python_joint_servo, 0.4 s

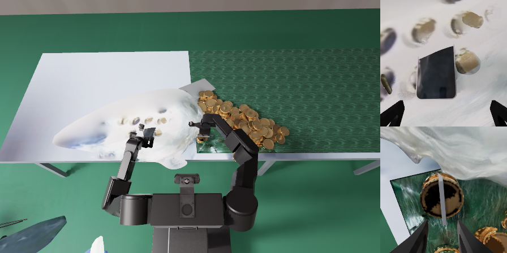R joints -59 16 64 -53 -49 49 76, 531 -90 107, 2 8 -100, 99 -14 1, 34. L joints 14 -31 -10 103 35 1 -68, 469 277 168, 64 -18 -75, -26 -97 1, 100. Camera -116 -24 1392, 47 2 -88, 0 -100 -2
right.servo_j([-1.031, 0.276, 1.120, -0.922, -0.854, 0.853, 1.322])
right.gripper.move(0.034)
left.servo_j([0.243, -0.548, -0.183, 1.803, 0.605, 0.024, -1.179])
left.gripper.move(0.100)

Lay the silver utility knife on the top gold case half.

right.servo_j([-0.944, 0.539, 1.067, -1.263, -1.001, 0.622, 1.290])
right.gripper.move(0.036)
